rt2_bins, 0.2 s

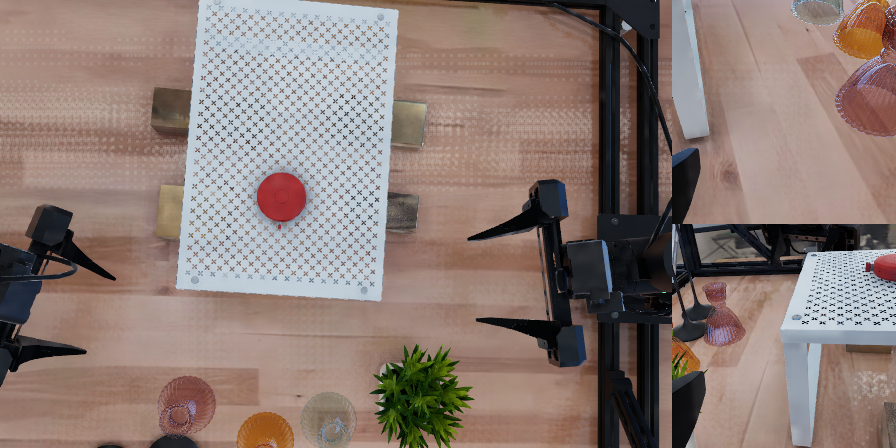R -8 -210 163, -11 98 -19, 99 10 -7, 80. L -57 207 95, -30 -83 -47, -95 31 6, 80. Camera -4 1 846, 7 -8 -99, 3 -100 8

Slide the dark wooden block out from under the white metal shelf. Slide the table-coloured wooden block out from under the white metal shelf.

0 154 137 100 79 118 121 0 165 115 123 149 117 155 0
